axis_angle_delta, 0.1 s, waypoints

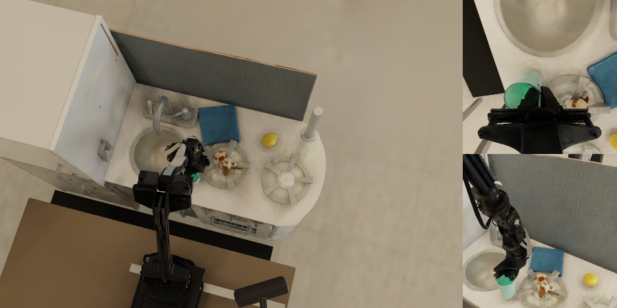R 279 38 76, -6 1 -100, 98 -18 -6, 6. Camera 30 -155 1368, 23 8 -97, 27 -96 -2

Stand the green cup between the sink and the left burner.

position: -0.4 0.3 -0.5; rotation: 0.10 0.72 0.68 0.6; gripper: 0.0
